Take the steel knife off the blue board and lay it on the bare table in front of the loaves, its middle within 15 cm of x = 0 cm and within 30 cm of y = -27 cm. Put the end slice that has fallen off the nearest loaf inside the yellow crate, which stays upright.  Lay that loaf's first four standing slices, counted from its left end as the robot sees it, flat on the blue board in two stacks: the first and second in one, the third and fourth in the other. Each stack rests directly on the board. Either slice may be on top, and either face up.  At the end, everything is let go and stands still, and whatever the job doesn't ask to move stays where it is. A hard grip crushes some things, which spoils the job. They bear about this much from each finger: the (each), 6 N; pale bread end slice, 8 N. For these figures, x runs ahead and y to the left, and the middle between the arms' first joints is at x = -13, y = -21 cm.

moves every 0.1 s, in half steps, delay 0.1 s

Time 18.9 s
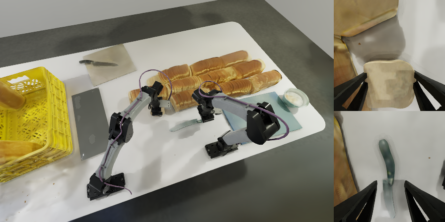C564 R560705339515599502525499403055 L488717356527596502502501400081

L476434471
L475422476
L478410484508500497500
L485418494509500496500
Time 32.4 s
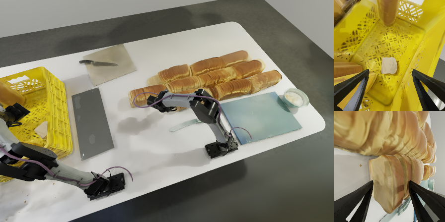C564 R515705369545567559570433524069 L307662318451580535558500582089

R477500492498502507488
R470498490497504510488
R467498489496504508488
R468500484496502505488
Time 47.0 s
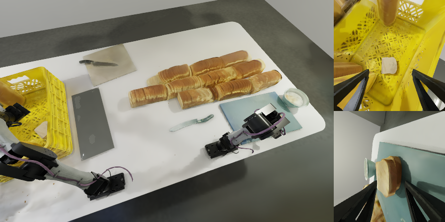C564 R668704330583552520457583463056 L307662318451580535558500582089

hold
hold
hold
hold
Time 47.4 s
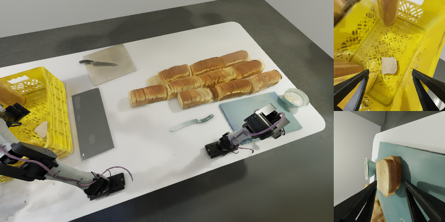C564 R668704330584551520458583463056 L307662318451580535558500582089

hold
hold
R482470489
R463440480
R424424492488484504500
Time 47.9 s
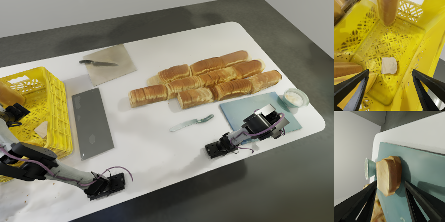C564 R667702329584550520459584464056 L307662318451580535558500582089

R394434509473468510500
R356482534447446522500
R339514548427434529500
R330520546417428526500
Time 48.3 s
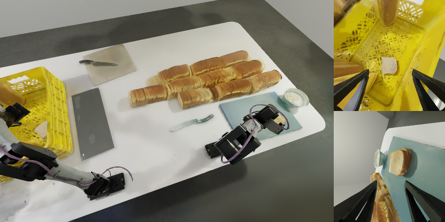C564 R649686337579551535473580447056 L307662318451580535558500582089

R330514536415430520500
R332510522415432506500
R338504513417432492500
R348500503420434482500
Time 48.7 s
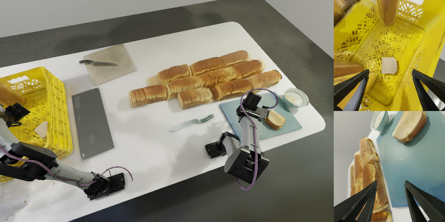C564 R619686350556568547504554416056 L307662318451580535558500582089

R358496500424436474500
R366488500431436467500
R368484503439436461500
R368482503445432456500
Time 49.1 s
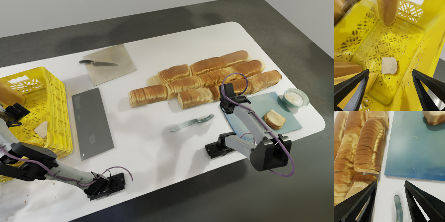C564 R590687356544579542549518415056 L307662318451580535558500582089

R370478507451430451500
R370478509455426449500
R370480512455422446500
R374482509459420441500
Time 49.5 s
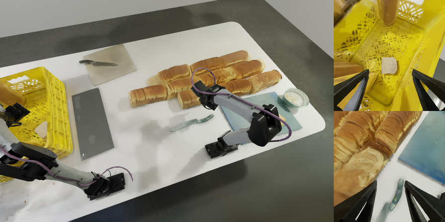C564 R563687361542581542581488443056 L307662318451580535558500582089

R379482508465418436500
R385482506471418434507
R386482507474416432507
R395484513477416432508
